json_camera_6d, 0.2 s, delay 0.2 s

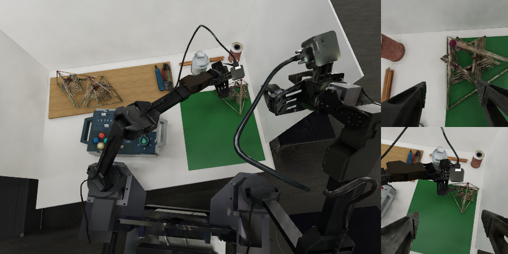R 209 -101 481, -25 -43 87, 94 -32 11, 68. L 173 -206 922, 56 -14 82, 21 98 2, 57. Camera 995, 1 -31 -95
{"right": {"position": [0.209, -0.101, 0.481], "rotation": [-0.235, -0.844, -0.482, 0.940, -0.323, 0.108], "gripper": 0.068}, "left": {"position": [0.173, -0.206, 0.922], "rotation": [0.801, -0.164, -0.576, 0.214, 0.977, 0.019], "gripper": 0.057}}

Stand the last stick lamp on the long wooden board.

{"right": {"position": [0.209, -0.101, 0.481], "rotation": [-0.235, -0.844, -0.482, 0.940, -0.323, 0.108], "gripper": 0.068}, "left": {"position": [0.207, -0.214, 0.969], "rotation": [0.801, -0.164, -0.575, 0.224, 0.974, 0.035], "gripper": 0.035}}
